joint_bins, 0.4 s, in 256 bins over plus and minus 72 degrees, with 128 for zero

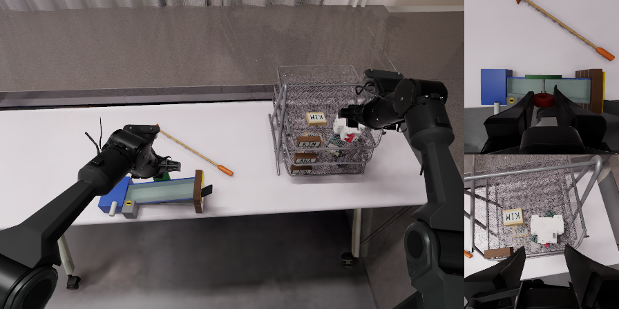R joints -10 100 -104 3 65 -2, 458 -359 262, 52 -6 -85, -12 -99 0, 59. L joints -24 100 -79 10 56 -24, 390 181 159, 33 4 -94, -4 -100 -5, 30. Camera 7 -2 773, 57 -4 -82, -4 -100 1

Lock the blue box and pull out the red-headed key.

128 128 128 128 128 128 153 128 130 126 128 128 128 0
